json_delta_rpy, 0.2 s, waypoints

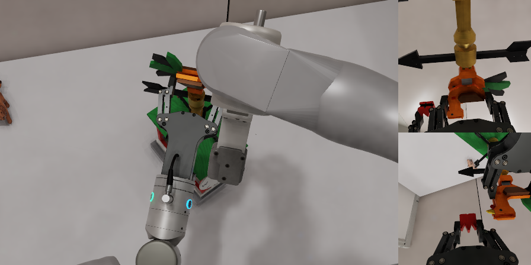R 539 -89 419, 47 -18 -86, 34 94 0, 26. L 550 -12 364, 92 -34 20, 35 94 -1, 61. Camera 183 39 1065, 39 -6 -92, -15 -99 0

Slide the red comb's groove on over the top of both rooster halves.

{"right": {"grip": 0.13}, "left": {"position": {"x": -1.0, "y": 1.2, "z": -2.7}, "rotation": {"roll": 0.0, "pitch": 0.4, "yaw": 0.5}, "grip": 0.63}}
